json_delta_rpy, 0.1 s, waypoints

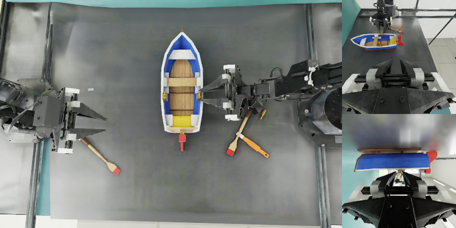R 39 -75 83, -1 93 -37, -100 -1 0, 20. L -63 189 177, -3 -85 -53, -100 3 0, 22. Camera -149 -8 816, 18 3 -98, 2 -100 -3

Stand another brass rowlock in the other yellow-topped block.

{"right": {"position": {"x": 0.0, "y": 0.0, "z": -2.6}, "rotation": {"roll": 0.2, "pitch": -0.2, "yaw": 0.3}, "grip": 0.00}, "left": {"position": {"x": -0.9, "y": 0.0, "z": 0.2}, "rotation": {"roll": -0.1, "pitch": -0.1, "yaw": 0.3}, "grip": 0.30}}
